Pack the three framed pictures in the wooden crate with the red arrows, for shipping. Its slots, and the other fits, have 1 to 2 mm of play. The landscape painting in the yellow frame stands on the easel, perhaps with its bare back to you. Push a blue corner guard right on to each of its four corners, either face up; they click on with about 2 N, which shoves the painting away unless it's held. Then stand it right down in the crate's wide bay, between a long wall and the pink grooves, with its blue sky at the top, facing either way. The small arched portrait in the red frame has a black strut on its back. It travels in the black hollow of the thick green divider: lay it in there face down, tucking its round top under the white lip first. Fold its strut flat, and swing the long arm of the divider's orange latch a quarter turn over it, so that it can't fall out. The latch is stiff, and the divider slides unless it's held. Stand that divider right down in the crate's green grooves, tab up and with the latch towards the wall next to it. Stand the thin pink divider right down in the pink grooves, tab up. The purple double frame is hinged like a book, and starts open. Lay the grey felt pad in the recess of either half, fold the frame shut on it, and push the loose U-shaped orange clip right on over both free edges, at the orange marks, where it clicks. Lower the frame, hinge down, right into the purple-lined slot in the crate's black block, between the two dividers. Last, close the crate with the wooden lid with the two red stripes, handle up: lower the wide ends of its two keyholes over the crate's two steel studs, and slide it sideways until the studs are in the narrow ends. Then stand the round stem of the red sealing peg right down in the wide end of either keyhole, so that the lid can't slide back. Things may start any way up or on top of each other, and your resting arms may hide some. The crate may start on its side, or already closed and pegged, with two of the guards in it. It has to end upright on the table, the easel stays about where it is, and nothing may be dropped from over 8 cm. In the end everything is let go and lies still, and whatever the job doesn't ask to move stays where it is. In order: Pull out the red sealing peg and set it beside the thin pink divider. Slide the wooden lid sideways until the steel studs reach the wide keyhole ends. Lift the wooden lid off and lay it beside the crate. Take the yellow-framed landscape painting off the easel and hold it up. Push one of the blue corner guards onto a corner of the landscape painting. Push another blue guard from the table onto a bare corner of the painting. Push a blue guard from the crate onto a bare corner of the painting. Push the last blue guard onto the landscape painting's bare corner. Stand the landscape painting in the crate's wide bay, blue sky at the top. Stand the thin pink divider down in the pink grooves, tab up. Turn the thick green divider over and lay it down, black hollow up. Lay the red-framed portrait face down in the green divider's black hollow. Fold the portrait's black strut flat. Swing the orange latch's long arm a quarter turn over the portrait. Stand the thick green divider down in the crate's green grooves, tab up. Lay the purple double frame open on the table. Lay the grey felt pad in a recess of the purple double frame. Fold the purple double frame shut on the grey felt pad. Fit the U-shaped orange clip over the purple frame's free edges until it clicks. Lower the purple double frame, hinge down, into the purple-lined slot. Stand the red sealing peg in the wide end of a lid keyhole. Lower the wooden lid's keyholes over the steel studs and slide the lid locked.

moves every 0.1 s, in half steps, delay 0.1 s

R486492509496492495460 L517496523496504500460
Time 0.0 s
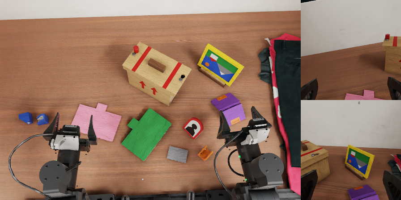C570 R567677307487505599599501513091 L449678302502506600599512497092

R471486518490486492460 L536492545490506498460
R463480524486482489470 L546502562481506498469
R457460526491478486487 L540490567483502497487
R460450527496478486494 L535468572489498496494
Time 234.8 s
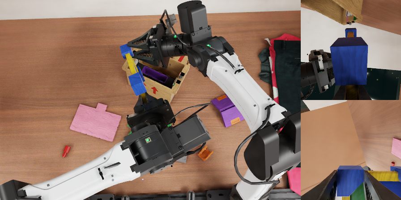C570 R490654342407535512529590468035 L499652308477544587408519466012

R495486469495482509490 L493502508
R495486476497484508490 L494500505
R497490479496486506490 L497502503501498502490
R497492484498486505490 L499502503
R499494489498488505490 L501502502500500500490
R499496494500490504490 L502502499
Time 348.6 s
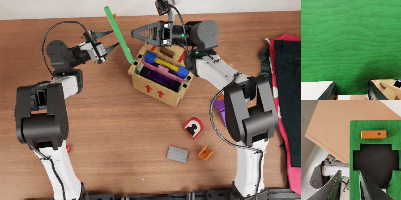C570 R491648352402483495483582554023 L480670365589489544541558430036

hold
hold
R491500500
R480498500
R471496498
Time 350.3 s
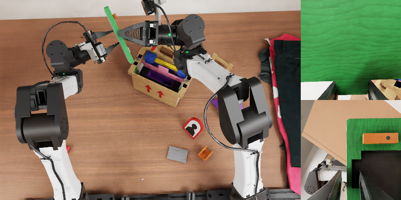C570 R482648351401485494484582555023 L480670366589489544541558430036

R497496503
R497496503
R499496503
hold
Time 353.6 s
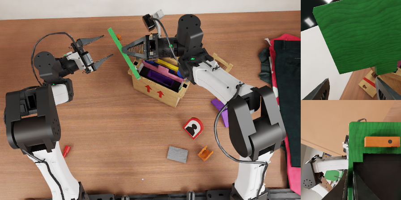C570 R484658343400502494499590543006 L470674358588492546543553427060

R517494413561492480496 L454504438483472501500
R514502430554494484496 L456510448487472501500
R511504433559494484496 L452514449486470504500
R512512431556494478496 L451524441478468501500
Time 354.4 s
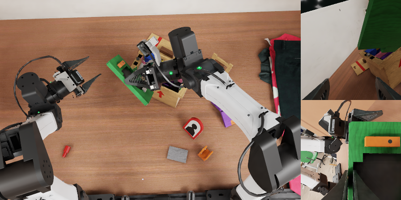C570 R487667320407535491520571568006 L459678339574507567561534429060

R507526444538492478496 L456522443485472505500
R509534443538494473495 L455530437480470505500
R509532447534494478495 L460530442482474504500
R504536447533494476495 L454516449486474509500
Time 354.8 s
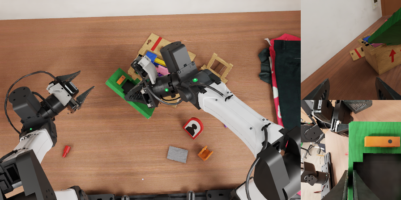C570 R486674312412548492526560576006 L454680331566514574569528433060

R505544449532494474495 L450512448484472508500
R507540453528496476496 L454508453489474510500
R505544454530496475495 L455510450489474510500
R502548457531496472495 L453522442483472506500
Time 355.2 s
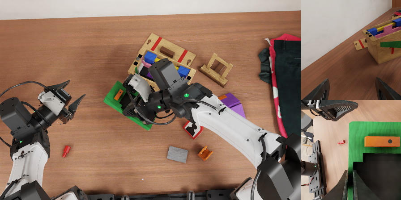C570 R485683305421561495531547583006 L447680324556523580576524440060

R503542463529496478495 L460524446484476508500
R499546470527496477495 L464526446485478507500
R495554476526498475495 L465534443482478504500
R490564474525498473495 L464536437480476505500
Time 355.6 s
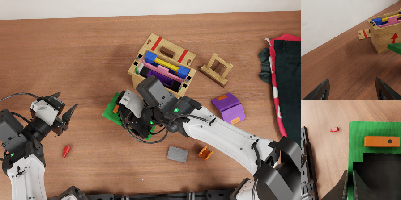C570 R483691298430572500534534588006 L441682315545532583583518448060

R489580472523498469495 L474540444479480503500
R491594471524500467495 L483544453480486500500
R494584477523500469495 L489544463481490498500
R499576483521500473495 L493532475488492499500
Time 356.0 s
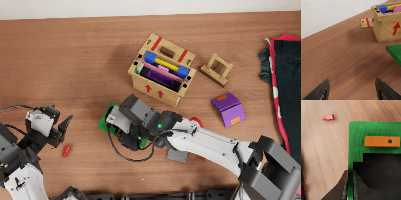C570 R478704291443582506534517592006 L437687306537543582588511455060

R503566492519502478495 L497522484496496500500
R504560494516502482495 L499518487
R507552492512502483495 L500516487
R510544493509502485495 L501516488
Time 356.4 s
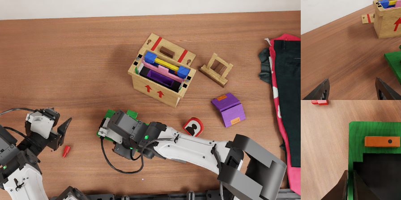C570 R476712289450586511534508594006 L436688306536544582589512455060

R509536496508502490495 L503516488
R506528499507502492495 L505514491
R506524499506502495495 L504508494
R508524498504502494495 L503502497
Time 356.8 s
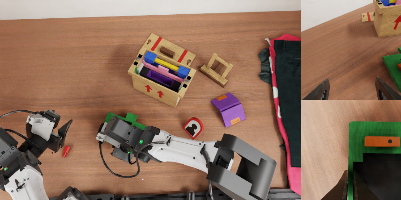C570 R476717288454588514535504594006 L436690305535545582589510456060

R507524497505500496495
R507524497505500496495
R507520497
R511518495
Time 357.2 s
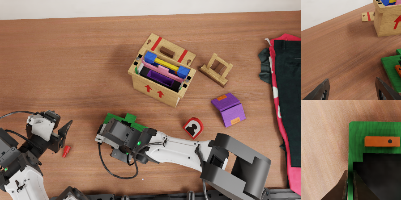C570 R475720288455588515535502594006 L437690304535545582589510456060

R512512497
R514510496
R514510496
R514510496
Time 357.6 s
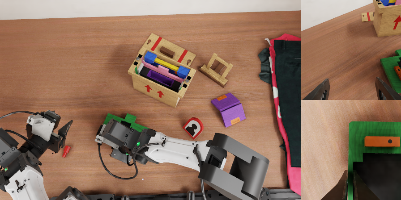C570 R475720288455588515535501594006 L437690304535545582589510456060

R510506498
R504500500
hold
hold
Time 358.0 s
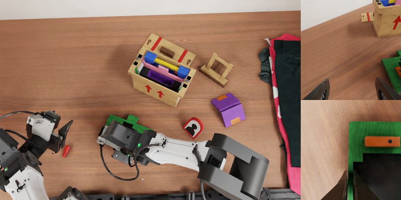C570 R476722288457589516535501594006 L437690304536545582589510456060

R500496500
R498494501
R498494501
R498494501
R498494501
R498494501
R498494501
R497502497500496500495
R495508494
R494514492500494500495
R494520492500492500495
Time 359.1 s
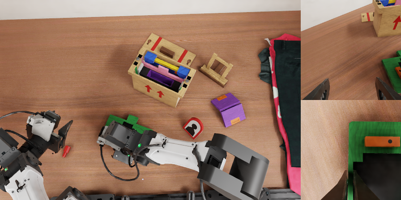C570 R476722288456588516535500594006 L437690304536545582589510456060

R499526494498494496495
R504530494497494495495
R506530493497494495495
R506528493497496495495
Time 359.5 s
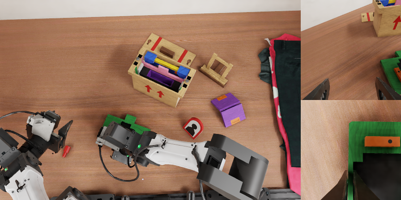C570 R474722288454587517534500594006 L437690304536545582589510456060

R508528494497498493514
R509528496497498493514
R498504510500500500510
R489478523503500505500
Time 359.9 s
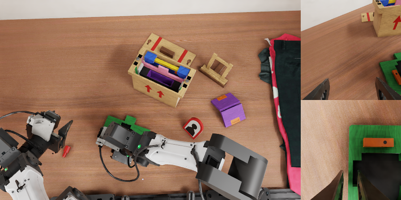C570 R475722288454587516533500594018 L437690304536545582589510456060

R488464521503500505500
R488450517503500505500
R498430519501502506500
R503412521501504511500
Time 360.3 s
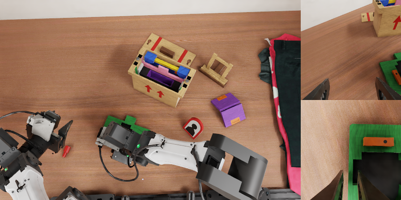C570 R475722287456588516533499595018 L437690304536545582589510456060

R527420525497508512500
R549438526492512512500
R575464518488512508500
R567490506487508501500
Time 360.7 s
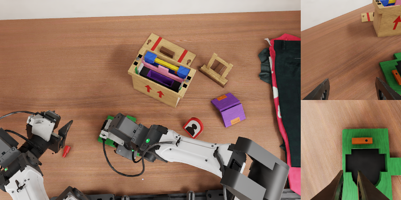C570 R480711290453586518537501593018 L437690304536545582589510456060

R567494506486508502511
R572486508485510505511
R586480513484512508506
R584476514485512509500
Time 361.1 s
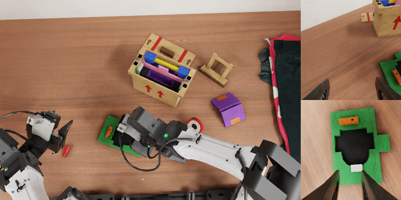C570 R493710292454587515544507590029 L437690304536545582589510456060

R582478511483512510500
R581482509483510510500
R580482507484510512500
R580482507484510512500
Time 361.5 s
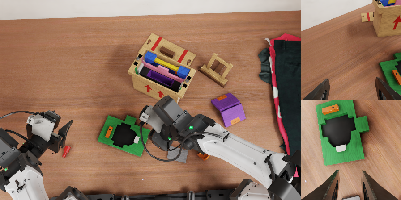C570 R507707296452587514552515584029 L437690304536545582589510456060

R579482505484508512500
R578482506485508511500
R577482504486508513500
R574482503486508513500
